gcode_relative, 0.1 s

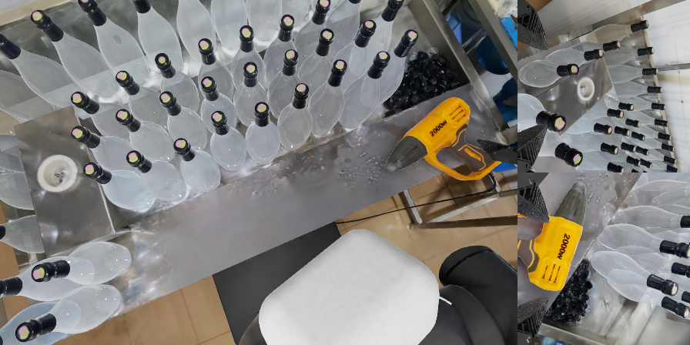R 259 -488 176, 58 23 -78, 56 -80 18, 92. L 272 554 325, 72 -39 -58, -48 -88 0, 92. Camera 201 48 845, 18 -7 -98, -35 -93 0

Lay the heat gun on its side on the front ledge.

T1 G91 G1 X0.3 Y-6.4 Z-2.6 A-3.4 B2.7 C4.4 S92.4
